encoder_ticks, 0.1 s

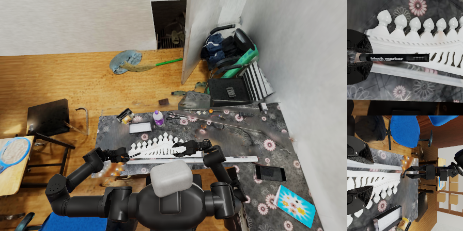R joints 4 -28 13 -133 4 34 76, 303 -13 241, 1 87 -49, 100 0 1, 42. L joints 6 90 -32 -112 28 13 -39, 289 348 85, 5 -42 -91, -98 -20 4, 15. Camera 78 -25 1401, 39 0 -92, -3 -100 -1
2094,1731,2191,535,2091,2439,2912,42,2113,3077,1682,776,2368,2201,1610,15

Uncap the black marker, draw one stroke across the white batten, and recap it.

2096,1730,2194,539,2092,2440,2912,43,2117,3104,1681,791,2341,2272,1615,0
